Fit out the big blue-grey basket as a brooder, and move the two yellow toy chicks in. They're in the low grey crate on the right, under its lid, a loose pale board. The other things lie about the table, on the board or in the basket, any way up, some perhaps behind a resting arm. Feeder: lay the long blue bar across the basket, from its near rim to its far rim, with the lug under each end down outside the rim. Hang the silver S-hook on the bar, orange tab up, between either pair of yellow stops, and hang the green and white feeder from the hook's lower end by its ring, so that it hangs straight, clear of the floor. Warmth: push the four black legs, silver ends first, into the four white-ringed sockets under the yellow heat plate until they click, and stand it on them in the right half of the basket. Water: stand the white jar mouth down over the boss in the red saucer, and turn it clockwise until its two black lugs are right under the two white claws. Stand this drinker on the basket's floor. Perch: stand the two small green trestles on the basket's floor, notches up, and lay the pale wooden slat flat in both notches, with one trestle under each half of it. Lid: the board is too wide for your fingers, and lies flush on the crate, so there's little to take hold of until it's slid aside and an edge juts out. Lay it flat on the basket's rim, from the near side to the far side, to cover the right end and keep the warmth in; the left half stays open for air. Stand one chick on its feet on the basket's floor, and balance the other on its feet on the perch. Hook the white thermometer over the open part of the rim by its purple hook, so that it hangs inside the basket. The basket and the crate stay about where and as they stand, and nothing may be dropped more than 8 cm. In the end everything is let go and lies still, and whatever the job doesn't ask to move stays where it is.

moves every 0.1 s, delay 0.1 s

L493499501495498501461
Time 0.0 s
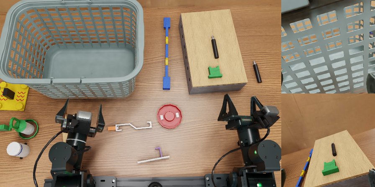C570 R566673310496503600594533503094 L447677308510510599595528488095

L486498501491495503461
L471494502481490502482
L460482503477487503500
L448477504474486500500
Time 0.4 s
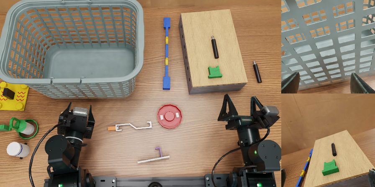C570 R566673310496503600594533503094 L438682308497535594597525494057

L444477504474486497500
L440478501478487494500
L439477500482488493500
L437479498487491493500
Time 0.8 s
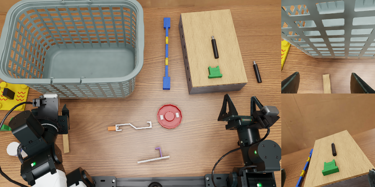C570 R566673310496503600594533503094 L417680305483567572598515509057

L435480499491493493500
L435485502494497493500
L435490506495501493500
L437497515496506495500
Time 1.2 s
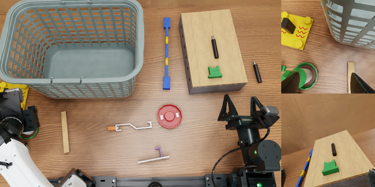C570 R566673310496503600594533503094 L394680303485580558598503520057

L438505522497509497500
L443515528497513498500
L446521531496515499500
L451526535497517501500
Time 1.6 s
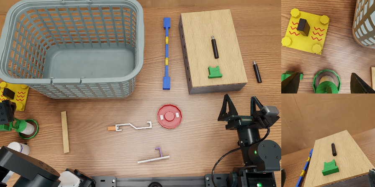C570 R566673310496503600594533503094 L377686309495585552599498514057

L454529538498518503500
L464529536500516504500
L472528533501513504500
L484519526503509504500
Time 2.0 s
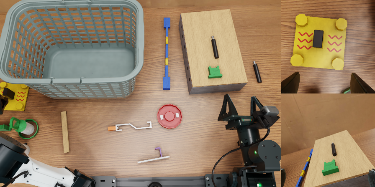C570 R566673310496503600594533503094 L363699318503588547600497500057

L492512522503506503500
L496503515503504502500
L496500512503503502500
L496498511503503502500
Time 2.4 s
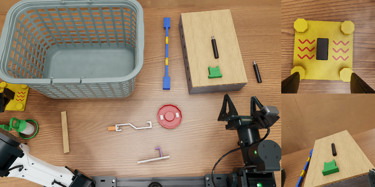C570 R566673310496503600594533503094 L361704322503588547600498496057

L496498510503503502500
L497498510503503501500
L497498510502503501500
L498498509502502501500
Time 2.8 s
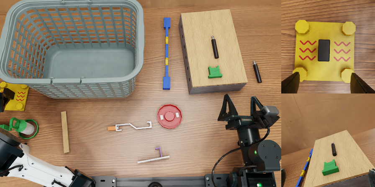C570 R566673310496503600594533503094 L360704323503588547600499495057

L499498506
L500498503
L499499502
hold
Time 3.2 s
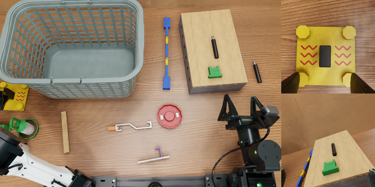C570 R566673310496503600594533503094 L360703324503587549600500494057

hold
hold
hold
L500507501
L501514503
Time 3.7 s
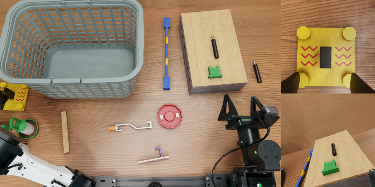C570 R566673310496503600594533503094 L360703325503587549600501493057

L503524506
L507533507498499497500
L511537507497499495500
L512538505496498494500
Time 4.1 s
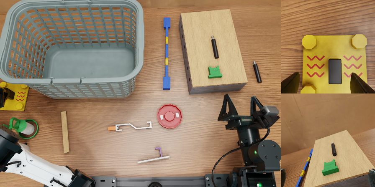C570 R566673310496503600594533503094 L358707329500586552600505492057

L510530503497497495500
L508524501497497496500
L508517497497497496500
L508513494496497496500
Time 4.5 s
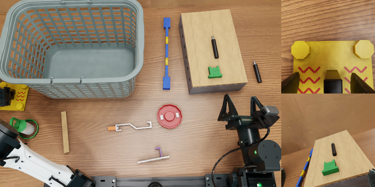C570 R566673310496503600594533503094 L358714333501585552600504491057

L507511493496497496500
L507510493497497496500
L506510493497497497500
L507510493497498497500
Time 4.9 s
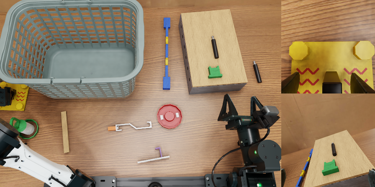C570 R566673310496503600594533503094 L359715333502586552600503492057

L506509493497498497500
L503505495498499498500
L501503497
L501503497
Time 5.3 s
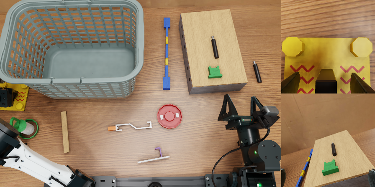C570 R566673310496503600594533503094 L360716332503586551600501493057

L501502497
L501502498
hold
hold
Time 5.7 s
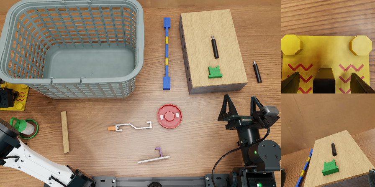C570 R566673310496503600594533503094 L360717332503587550600500493057

L500500499499500500460
L500500500500500500460
L499499500500500501464
L499499501500500501482
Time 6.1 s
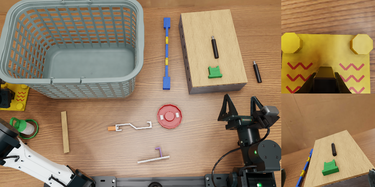C570 R566673310496503600594533503094 L361717331504587549600499494017

L499499501500500501484
L499499501500500501484
L499499501500500501484
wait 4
R500497502497500498461 L497487502501500502490
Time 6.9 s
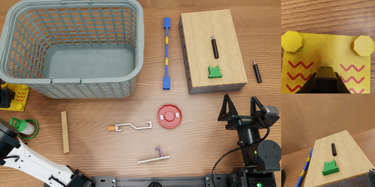C570 R566673310496503600594533503094 L361717331504587549600500494017

R499494504494500497461 L494475504502500503490
R499489511489499494481 L491460500503500507490
R499477516487499491500 L487445496504500511490
R497476527484498489500 L484429488505498518490
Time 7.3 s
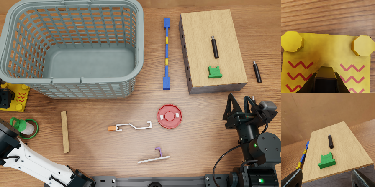C570 R566676312496516599595530499056 L361716330504588547600499494017

R496479536482497487500 L480415484508498525490
R496488545481496486500 L485409476508496528490
R496495551481495486500 L487411468508495528490
R495504554482494486500 L497419461506492525490
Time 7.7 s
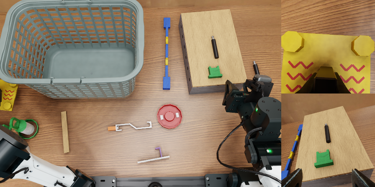C570 R564675324496543590598519496056 L358697326484585551598520497017

R494511556483494487500 L504424458506490523490
R493516554486493488500 L516431456507489519490
R493521553487493489500 L524435455508489517490
R494522545491494491500 L534445456509488512490
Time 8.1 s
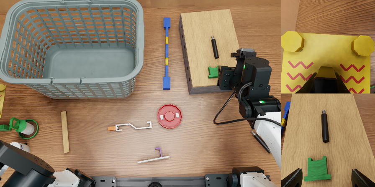C570 R563685340496565576600507499056 L363677313462577552591540507017

R495520540495496493500 L542455457510487508490
R497511530500497495500 L551469461512487501490
R498502524503498497500 L555479465514487496490
R498494516504499498500 L560489473516488489490
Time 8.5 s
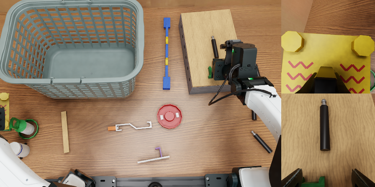C570 R562696350497574568600501503056 L380666297451570553587543523017

R498490513504499499500 L563495480518489484490
R498488512504500499500 L566500488519489476490
R498488512504500499500 L567503494520489469490
R498489512504500499500 L566499500519489463490
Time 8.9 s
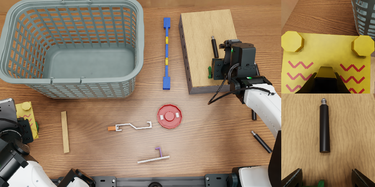C570 R562696350498573568600501503056 L402669290461573556591520537017

R498489511504500499500 L565495503518488459490
R498492509 L562494505513487456490
R499496505 L559494507509486454490
R500499502 L555490507504485454490
